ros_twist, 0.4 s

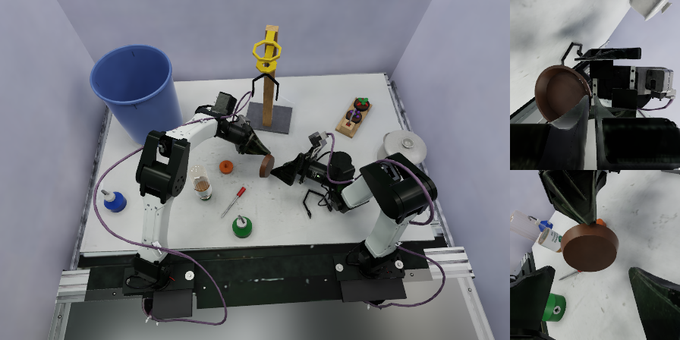R 302 -68 98, 56 82 -11, 57 -48 -67, 90. L 351 -27 112, -14 -84 -52, 43 -52 73, 5. Camera -158 35 957, 47 -2 -88, -5 -100 0

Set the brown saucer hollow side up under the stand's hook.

right_twist: {linear: {x: 0.053, y: -0.100, z: -0.007}, angular: {x: -0.23, y: -0.15, z: -0.32}}
right_gripper: {position: 0.072}
left_twist: {linear: {x: -0.027, y: 0.027, z: 0.015}, angular: {x: 0.24, y: -0.42, z: 0.01}}
left_gripper: {position: 0.000}
